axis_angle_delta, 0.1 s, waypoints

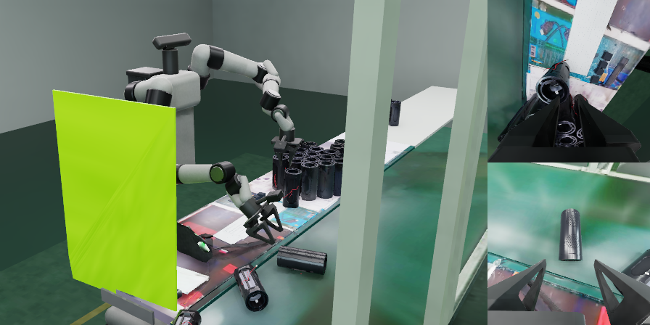R 609 -252 92, 70 18 -69, 25 -97 0, 82. L 423 126 170, -1 -2 -100, -96 -27 1, 31. Camera 1313 -1445 828, -53 77 -34, 82 57 0

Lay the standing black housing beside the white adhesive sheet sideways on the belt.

right position: 0.0 0.0 -0.1; rotation: -0.50 0.71 0.49 0.2; gripper: 8.3
left position: 0.3 0.0 -0.1; rotation: 0.82 -0.42 0.38 0.8; gripper: 3.2
